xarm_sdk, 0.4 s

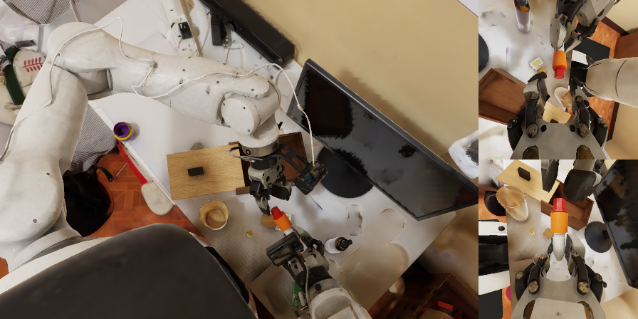R 337 -21 172, 23 80 -56, 96 -10 25, 24. L 340 60 211, -22 -63 -75, -89 -19 42, 42. Camera 200 -2 1041, 17 22 -96, 79 -61 0
right.set_servo_cartesian([336.8, -20.6, 171.9, 155.8, -52.4, 103.5])
right.set_gripper_position(170)
left.set_servo_cartesian([340.2, 59.9, 211.2, 150.6, -30.8, -61.8])
left.set_gripper_position(296)

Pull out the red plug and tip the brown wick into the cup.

right.set_servo_cartesian([337.0, -20.8, 171.8, 155.7, -52.4, 103.6])
right.set_gripper_position(0)
left.set_servo_cartesian([336.8, 54.2, 204.2, 150.4, -30.7, -61.8])
left.set_gripper_position(288)
